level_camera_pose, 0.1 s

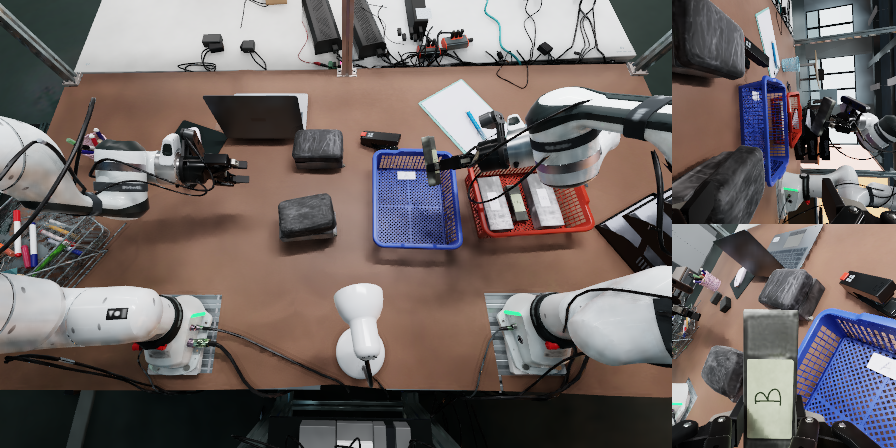R 251 687 395, -78 61 14, 60 66 45, 42. L -262 712 397, 97 24 6, 25 -97 -5, 88. Camera 933, -2 95 32, 100 2 0
R563672349422561514560566545042 L435678349597524506525403495088

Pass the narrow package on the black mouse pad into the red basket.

R574671348429569515568561541002 L434678348597526503524408531089
